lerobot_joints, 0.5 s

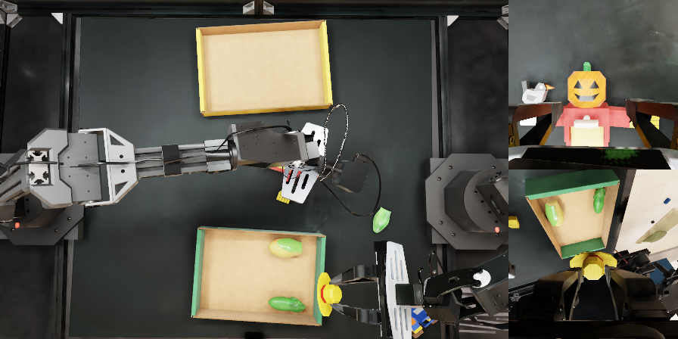R joints 33 -24 40 -24 35 -124, -155 -133 222, -18 67 -72, -96 4 28, 28. L joints 7 42 -26 -5 64 29, 62 -103 53, -8 -23 -97, -95 31 0, 61. Camera 1 3 847, 7 0 -100, 1 -100 0
{"right_j1.pos": 33.2, "right_j2.pos": -24.0, "right_j3.pos": 40.3, "right_j4.pos": -23.6, "right_j5.pos": 34.9, "right_j6.pos": -123.9, "right_grip.pos": 42, "left_j1.pos": 7.1, "left_j2.pos": 41.6, "left_j3.pos": -26.0, "left_j4.pos": -5.0, "left_j5.pos": 63.5, "left_j6.pos": 29.1, "left_grip.pos": 91}

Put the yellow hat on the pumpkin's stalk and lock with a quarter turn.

{"right_j1.pos": 47.2, "right_j2.pos": -16.5, "right_j3.pos": 32.4, "right_j4.pos": -37.9, "right_j5.pos": 57.1, "right_j6.pos": -118.5, "right_grip.pos": 26, "left_j1.pos": 7.5, "left_j2.pos": 41.9, "left_j3.pos": -28.8, "left_j4.pos": -5.1, "left_j5.pos": 65.7, "left_j6.pos": 28.8, "left_grip.pos": 92}
